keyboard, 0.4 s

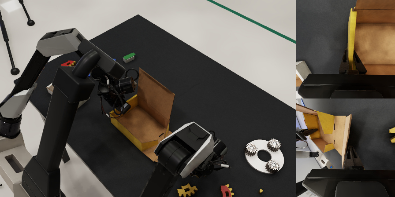R 101 934 521, -35 73 59, 60 66 -45, 0. L -102 932 737, 25 94 23, 68 -1 -73, 9. Camera 964, 0 76 65, 100 0 0

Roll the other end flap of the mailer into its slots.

R> a22 r11 w22 i2 j1 L> x9
